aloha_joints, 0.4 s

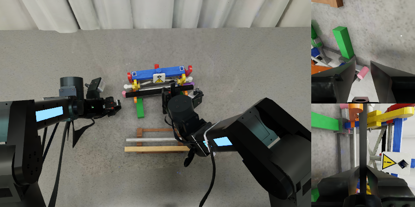R joints 31 131 52 49 14 103, 457 -22 98, 84 23 -49, 50 2 87, 13. L joints -1 133 69 -6 36 -5, 429 147 51, 26 -57 -78, 12 82 -56, 23. Camera 148 36 761, 37 -4 -93, -9 -100 0
[-0.009, 2.323, 1.205, -0.112, 0.621, -0.085, 0.27, 0.540, 2.289, 0.911, 0.849, 0.241, 1.803, 0.15]

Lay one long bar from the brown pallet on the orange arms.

[-0.009, 2.323, 1.205, -0.112, 0.621, -0.085, 0.28, 0.547, 2.334, 0.895, 0.908, 0.249, 1.807, 0.00]
